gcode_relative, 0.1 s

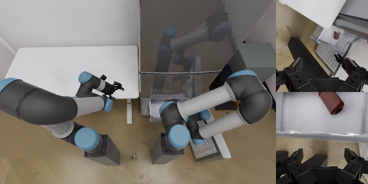R 238 -411 313, 24 25 -94, 6 -97 -24, 85. L 327 102 598, 1 -62 -78, 49 -68 55, 85. Camera -191 -20 1560, 49 -1 -87, -2 -100 0

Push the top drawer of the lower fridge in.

T1 G91 G1 X-2.3 Y-1.3 Z-5.1 A1.3 B-2.2 C0.2 S84.5
T2 G91 G1 X0.0 Y0.0 Z0.0 A0.0 B0.0 C0.0 S84.5
